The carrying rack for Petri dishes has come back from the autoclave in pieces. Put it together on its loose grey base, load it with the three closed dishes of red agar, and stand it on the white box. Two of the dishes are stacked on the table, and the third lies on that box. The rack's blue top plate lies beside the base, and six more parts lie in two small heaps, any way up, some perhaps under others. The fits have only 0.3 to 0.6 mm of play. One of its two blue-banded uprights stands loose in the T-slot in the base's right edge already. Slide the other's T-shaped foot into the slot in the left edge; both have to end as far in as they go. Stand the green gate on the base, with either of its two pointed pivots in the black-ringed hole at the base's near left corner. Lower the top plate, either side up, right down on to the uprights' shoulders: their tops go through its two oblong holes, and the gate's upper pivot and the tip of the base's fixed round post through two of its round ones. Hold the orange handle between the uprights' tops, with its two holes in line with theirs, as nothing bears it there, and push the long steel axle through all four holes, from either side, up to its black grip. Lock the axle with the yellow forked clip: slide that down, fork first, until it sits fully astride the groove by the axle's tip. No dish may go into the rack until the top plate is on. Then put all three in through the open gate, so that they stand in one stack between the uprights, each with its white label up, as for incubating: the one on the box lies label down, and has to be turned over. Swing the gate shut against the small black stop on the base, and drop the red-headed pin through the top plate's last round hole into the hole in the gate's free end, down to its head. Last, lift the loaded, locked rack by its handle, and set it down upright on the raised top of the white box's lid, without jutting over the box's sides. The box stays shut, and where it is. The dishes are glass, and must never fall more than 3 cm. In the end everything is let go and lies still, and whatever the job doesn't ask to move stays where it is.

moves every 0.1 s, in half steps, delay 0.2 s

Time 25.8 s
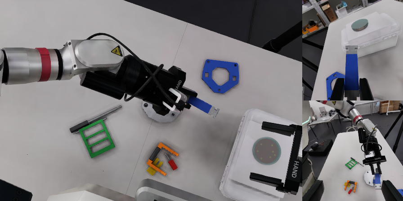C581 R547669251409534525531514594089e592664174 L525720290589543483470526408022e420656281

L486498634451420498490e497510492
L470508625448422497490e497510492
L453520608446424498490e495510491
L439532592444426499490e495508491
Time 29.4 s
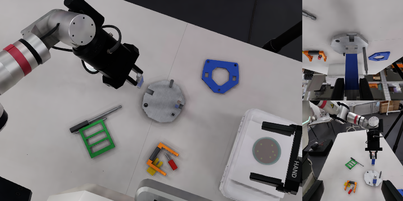C581 R547669251409534525531514594089e592664174 L489735300558576471545500589021e416666272

L505532509e543542472
L501540496e543542466
L496540482494496500490e535536466
L497528480492496501490e524522477
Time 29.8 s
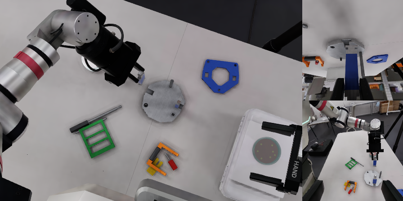C581 R547669251409534525531514594089e592664174 L489741302557577472547498588021e422671268

L500510489e509510490
L499502498
hold
hold
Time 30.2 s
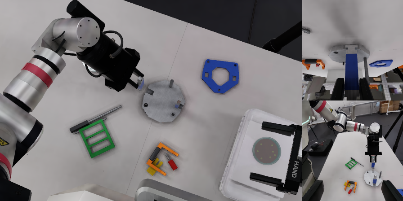C581 R547669251409534525531514594089e592664174 L489744300558576470545501589021e426675265

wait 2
L502504499
L503506497
L506506498
L506506498
L504508499
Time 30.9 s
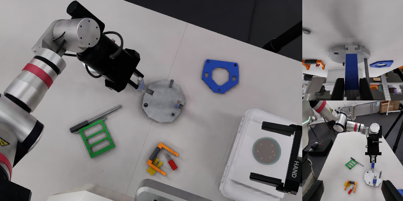C581 R547669251409534525531514594089e592664174 L489745299558576470545501589021e426675264

L504508499
L505506496
L506504498
L506504498
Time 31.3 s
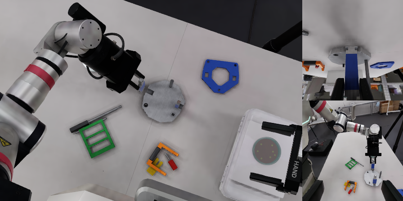C581 R547669251409534525531514594089e592664174 L490747299558576470545501589021e427675264

L506504498
L508502497
L506500498
L506500498
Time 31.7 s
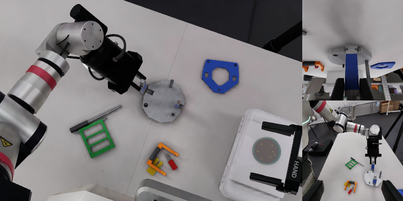C581 R547669251409534525531514594089e592664174 L491748298558576470545501589021e428676264

L506500498
L506500498
L506500498
L506502498
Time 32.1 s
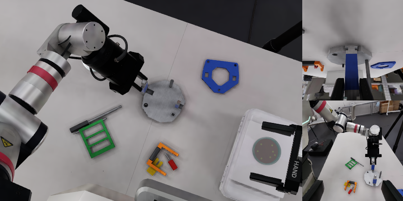C581 R547669251409534525531514594089e592664174 L492747298558576470545501589021e428676264

L507502495
L507500495
L507500495
L506500498
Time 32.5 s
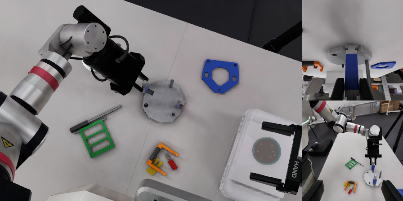C581 R547669251409534525531514594089e592664174 L493748297557576470545501589021e429676264

hold
hold
hold
L504500499502498499490
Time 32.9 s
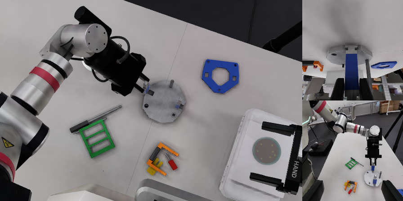C581 R547669251409534525531514594089e592664174 L493748297558576470545501589021e429676263

L507502495
L509502495
L507500495
L507500495
L507502495
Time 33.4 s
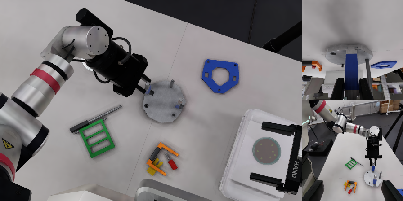C581 R547669251409534525531514594089e592664174 L495748296558576471544501590021e429677263

L507502495
L507500495
L507500495
L507502495
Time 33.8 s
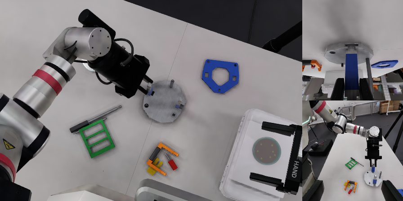C581 R547669251409534525531514594089e592664174 L496748296558576471544501590021e429677262

L506502498
L504500499
L504500499
L505500496
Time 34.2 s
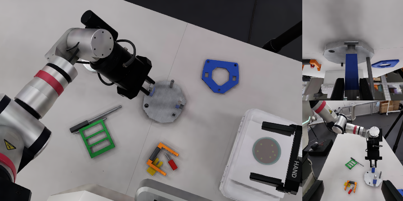C581 R547669251409534525531514594089e592664174 L497748295558576471544501590021e430677262

L507500495
L505500496
hold
hold
